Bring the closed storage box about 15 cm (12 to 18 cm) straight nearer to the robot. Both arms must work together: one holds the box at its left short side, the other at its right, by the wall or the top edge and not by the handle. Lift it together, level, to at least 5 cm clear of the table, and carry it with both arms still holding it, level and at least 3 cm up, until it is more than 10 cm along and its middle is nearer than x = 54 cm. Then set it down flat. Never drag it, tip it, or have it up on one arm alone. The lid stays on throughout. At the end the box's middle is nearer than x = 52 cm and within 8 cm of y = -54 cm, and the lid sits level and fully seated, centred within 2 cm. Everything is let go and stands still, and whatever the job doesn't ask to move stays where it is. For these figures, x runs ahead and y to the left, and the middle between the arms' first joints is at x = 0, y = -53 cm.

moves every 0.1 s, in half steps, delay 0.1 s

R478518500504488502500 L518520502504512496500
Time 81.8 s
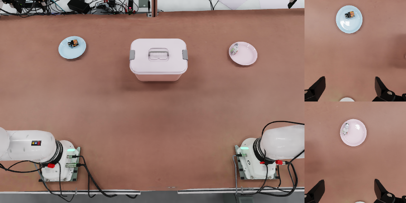C569 R648644402495600497599504486089e637593289 L379639398499600497599502511089e373593284

R456536499508474506500 L538538502506526494500
R412568499514450510491 L574572505512550488491
R374590492520432516491 L604594499518568484491
R352598482526422518485 L620604492520578480485
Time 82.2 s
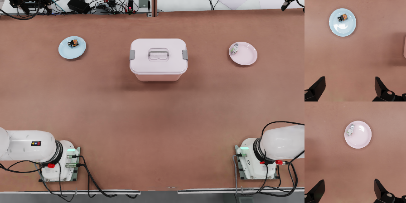C569 R640652406492600499600508505080e637593288 L387648402503600501600497492080e373593283

R346596472528418520494 L624604482522582480494
R348592466528416520488 L622598478524584478488
R350588466528416522494 L620594480524584478494
R352590470528416522488 L618596482526584478488
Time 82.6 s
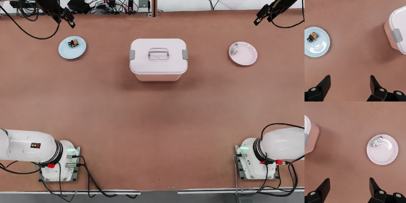C569 R619666406483598505589514543071e635592283 L404663402514599506589490456071e374592280

R354592474530418522494 L618600486526584478494
R356600476530418520488 L618608490524584478488
R356608480530418520494 L620616496524584478493
R354622484528416520488 L622634504524584480488
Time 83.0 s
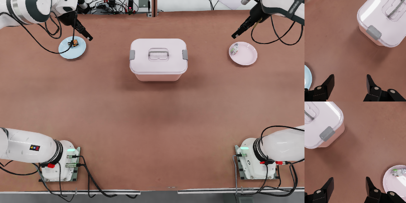C569 R594683403468594507556513582056e634592284 L424681400531595508556489418056e375593282

R354638492526416520494 L624648510524584480494
R370640500524426516490 L614648511520576482490
R384638506522434514500 L602642513518566484500
R410614509518450512494 L580614515514552486494
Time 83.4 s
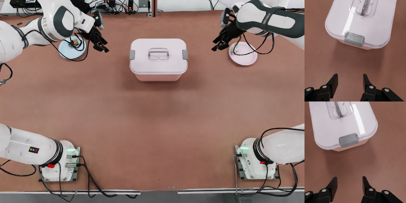C569 R574704400457590503518506598046e629594292 L441704400542591503518495402046e379595293

R428588509514460510500 L566588517512540488500
R454546511510476506500 L546544519510526490500
R470512516508488506500 L530514516508514494500
R480490516506494506500 L520494514506508494500
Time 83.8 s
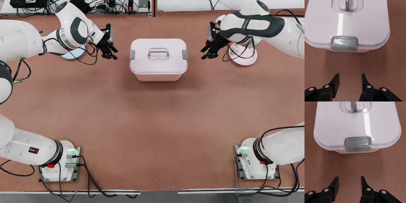C569 R567717400455589499502502600043e625597301 L447717401545589499501498400044e382599303

R484484514506498506500 L514486510504504496500
R486486512504498506500 L512486508504504496500
R486488508504498504500 L512490506
R486488508 L512490504
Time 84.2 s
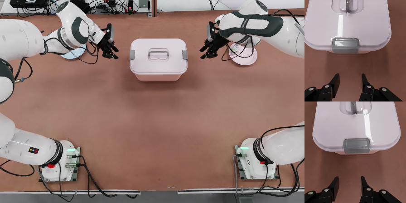C569 R566716401454589499501501600043e625597301 L448716401545589499501499400044e383599304

R486488508 L512492504
R486488508 L512492504
R488488508 L510492504
R488490508 L510492504
R488490506 L510492504
R490492504 L510492504
R490494504 L510492504
R490494504 L510492504
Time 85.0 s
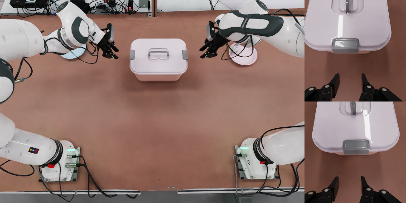C569 R566716401454589500501501600043e625597301 L448716402546589499500499400044e383599304

R490494504 L508494502
R490494504 L506496502
R490494504
R492494504
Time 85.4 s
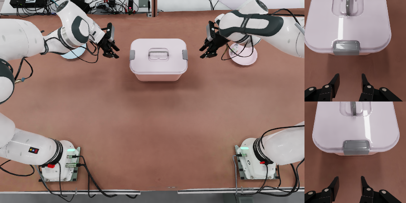C569 R566715401454589500500500600043e625597301 L449715402546589500499500400044e383599304

R496496504
R498498502
hold
hold
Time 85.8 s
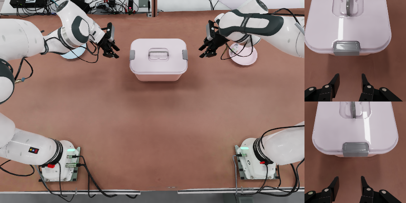C569 R565715402453588500500500600043e624597302 L449715402547588500499500400044e383600304

hold
R494524504500500506500 L504526504500500494500
R488550508500500510500 L510550508500500490500
R482578510500500512500 L516578512500498488500
R478600512498500512500 L518596516500498488500
R480596512498500510500 L516590516500498488500
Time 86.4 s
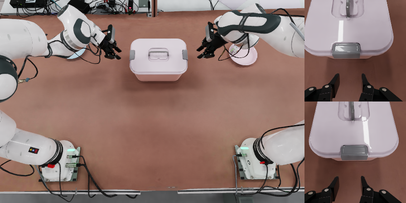C569 R562721402447585501500499600043e623599306 L452722403552585499499500400044e384602309

R470590514498500510500 L528584518500498488500
R458580519498500512500 L538576522500498488500
R466554520500500510500 L532552520500498492500
R462540518500500506500 L538538518
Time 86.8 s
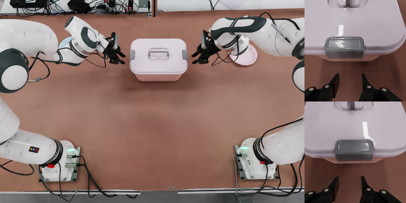C569 R556734403443582500500500600043e619604314 L457734403558582499499499400044e386607317

R458528515 L542526517
R454516513 L544514513
R454510511 L544510511
R462506510 L538508508
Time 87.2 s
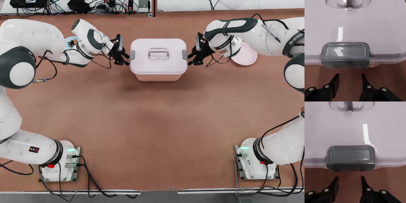C569 R550737404441581500499499600043e617607318 L463737405559581498498499400044e388611321

R470506508 L530504506
R478504506 L522502506
R484502506 L514500506500494500500
R488498504496504500500 L510494506
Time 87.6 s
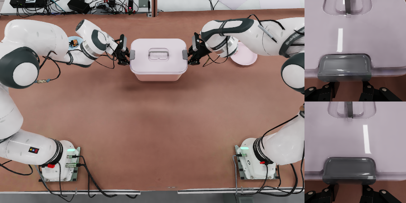C569 R547737404441581500498498600043e616608318 L467737405559581498498500400044e389612322

R488492504496504500500 L510490506
R488482504496504500500 L508480506
R488472504496504500500 L508470506
R490454504 L508452506
R490438502 L508436504
R490414498 L508412500
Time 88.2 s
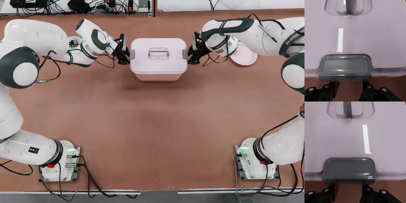C569 R547736406441581501500498600043e616607318 L467736406559581500499500400044e389611321

R488394492 L508394492
R486380486 L506382486
R486376482494500502500 L506378482
R484388480494500502500 L506390480
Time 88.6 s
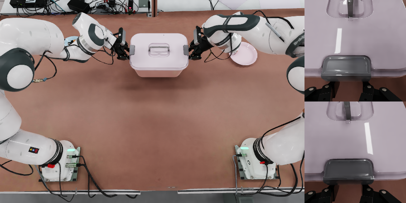C569 R547725408441581502500497600043e618604314 L467724408560580501500502400044e388608317

R484402476494500500500 L508404478
R486432476494498500500 L508434476
R486456474492498500500 L508456476494500504500
R486478474492500500500 L510478478494498504500
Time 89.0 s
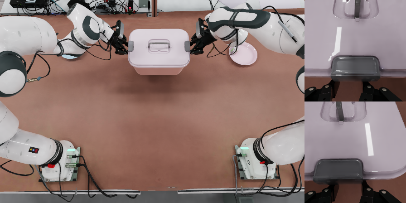C569 R547715408440580503500497600043e620601309 L466715408560580501499502400044e386605312

R486490476492500498500 L510488478494498504500
R486496478492500498500 L510494480
R486496478494500498500 L510494480
R488496478494500498500 L510492482
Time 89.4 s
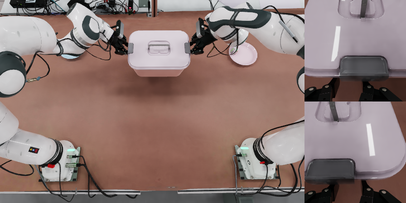C569 R547715407440580502500497600043e620601309 L466716407559580500499501400044e386604312

R488494480494500498500 L510490484
R488492482494500498500 L510488486
R486490484 L510488488
R486490484 L510488488
